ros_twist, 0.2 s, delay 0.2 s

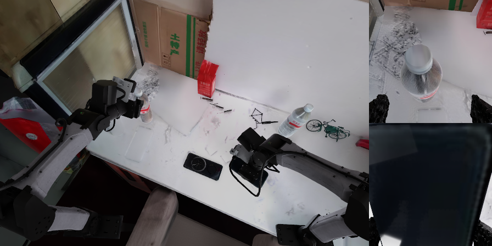R 229 -206 71, 0 0 -100, 81 -59 0, 80. L 433 269 242, 74 -24 -63, -31 -95 0, 74. Camera -1 56 871, 48 1 -88, 4 -100 1

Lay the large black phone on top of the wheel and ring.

right_twist: {linear: {x: 0.002, y: -0.003, z: 0.000}, angular: {x: 0.00, y: 0.00, z: 0.00}}
right_gripper: {position: 0.075}
left_twist: {linear: {x: 0.000, y: 0.000, z: -0.004}, angular: {x: 0.01, y: 0.00, z: 0.02}}
left_gripper: {position: 0.073}
